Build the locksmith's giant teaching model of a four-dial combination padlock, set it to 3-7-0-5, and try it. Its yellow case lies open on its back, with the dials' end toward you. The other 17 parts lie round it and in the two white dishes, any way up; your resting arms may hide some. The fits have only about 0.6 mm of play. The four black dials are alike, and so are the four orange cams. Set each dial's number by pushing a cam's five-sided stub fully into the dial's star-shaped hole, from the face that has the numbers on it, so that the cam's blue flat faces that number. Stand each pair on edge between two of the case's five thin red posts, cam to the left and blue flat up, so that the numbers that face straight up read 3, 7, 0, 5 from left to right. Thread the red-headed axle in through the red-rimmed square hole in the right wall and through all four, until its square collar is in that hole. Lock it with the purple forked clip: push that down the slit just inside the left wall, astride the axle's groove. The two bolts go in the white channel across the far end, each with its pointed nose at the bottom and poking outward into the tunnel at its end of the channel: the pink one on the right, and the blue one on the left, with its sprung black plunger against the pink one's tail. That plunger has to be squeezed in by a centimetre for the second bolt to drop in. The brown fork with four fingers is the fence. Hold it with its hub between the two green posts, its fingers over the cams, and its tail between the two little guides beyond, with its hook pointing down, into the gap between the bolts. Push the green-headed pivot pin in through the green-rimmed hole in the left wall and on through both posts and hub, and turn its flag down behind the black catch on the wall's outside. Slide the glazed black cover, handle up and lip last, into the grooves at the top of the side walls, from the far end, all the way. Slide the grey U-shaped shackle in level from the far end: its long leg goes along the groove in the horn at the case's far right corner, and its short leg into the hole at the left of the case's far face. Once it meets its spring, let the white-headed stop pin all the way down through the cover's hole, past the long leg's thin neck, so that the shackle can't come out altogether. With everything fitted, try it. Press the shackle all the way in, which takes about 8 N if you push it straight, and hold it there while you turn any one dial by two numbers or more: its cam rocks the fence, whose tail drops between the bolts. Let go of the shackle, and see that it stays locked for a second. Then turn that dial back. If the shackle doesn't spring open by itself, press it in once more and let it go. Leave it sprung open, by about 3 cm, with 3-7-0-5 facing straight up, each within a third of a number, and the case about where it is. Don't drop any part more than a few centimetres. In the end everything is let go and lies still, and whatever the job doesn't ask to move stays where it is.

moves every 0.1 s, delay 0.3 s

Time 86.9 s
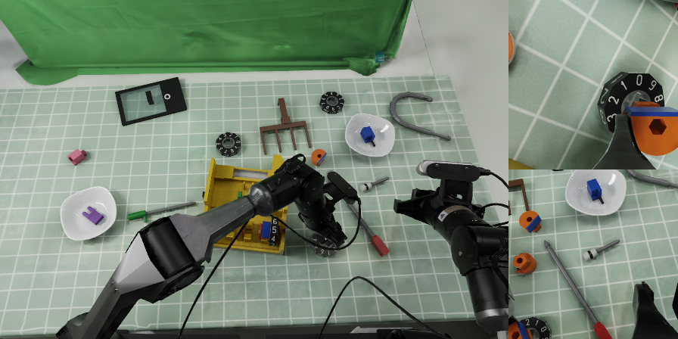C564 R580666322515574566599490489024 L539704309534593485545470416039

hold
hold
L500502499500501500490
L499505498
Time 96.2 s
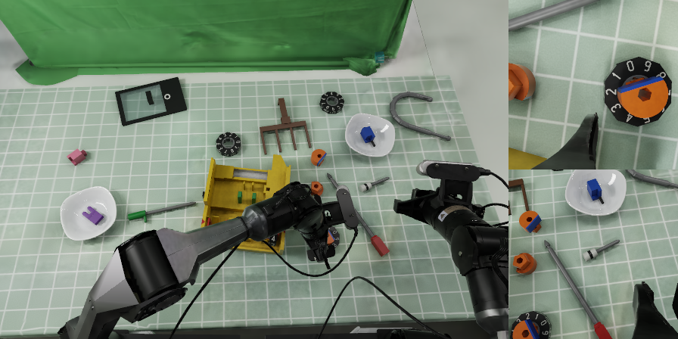C564 R580666322515574566599490489024 L535703310531595508514504401081

L502500502
L502501502
L501502501
L500503500
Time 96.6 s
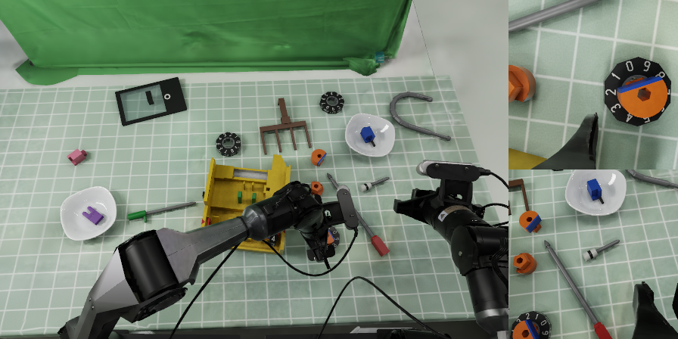C564 R580666322515574566599490489024 L535702310532595508514504401081

hold
hold
hold
hold
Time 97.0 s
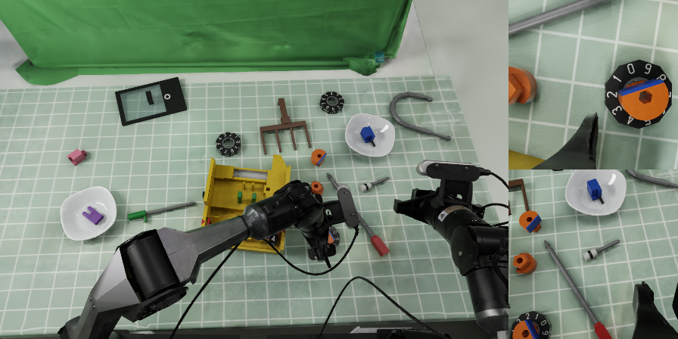C564 R580666322515574566599490489024 L536703311532595508514503401081

L503506501
L506512501500500499500
L509517501
L510517502
L509515502
L507508502
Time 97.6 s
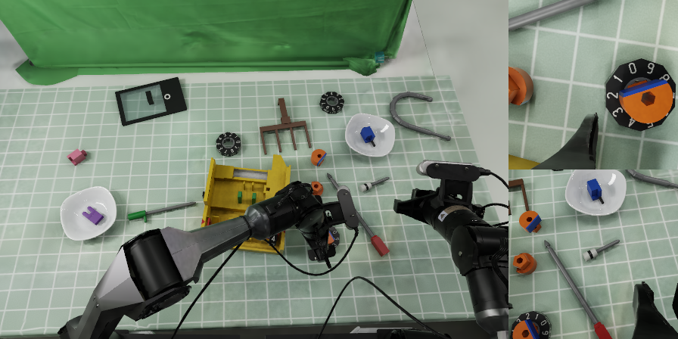C564 R580666322515574566599490489024 L536706311531595507514502401081

L507505501
L508505501
L508506501
L508506500
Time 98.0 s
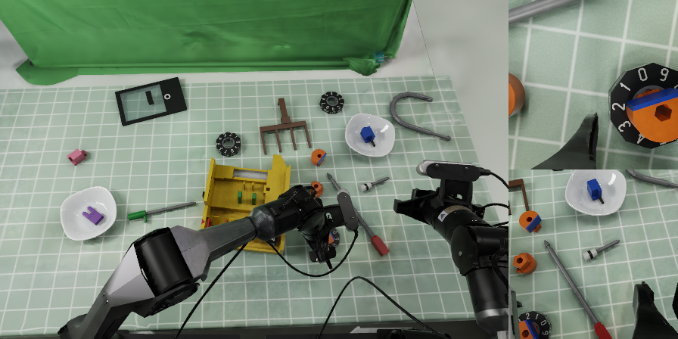C564 R580666322515574566599490489024 L537711311531595507515502401081

L507503500
L507503500
L508504500
L507502499
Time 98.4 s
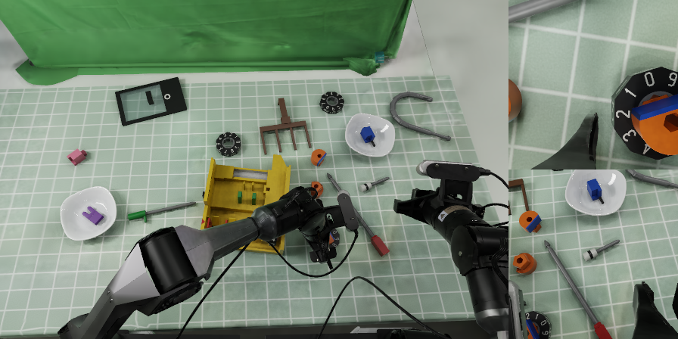C564 R580666322515574566599490489024 L538714312531595507515502401081

L506500499
L506498499
L506498498
L506498498
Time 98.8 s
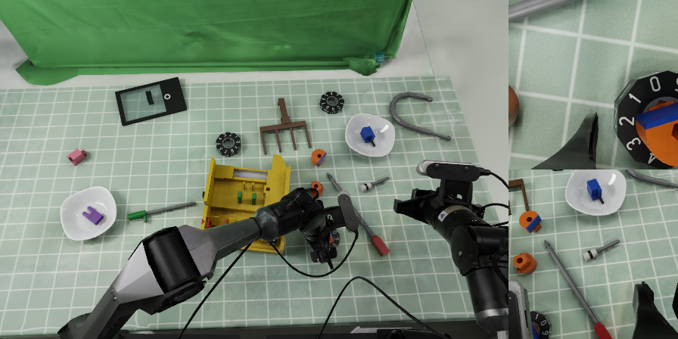C564 R580666322515574566599490489024 L538715312531595507515502401081

L505498498
L504498498501500498460
L503499499501500499460
L501499500500500500460
L499500500500500500460
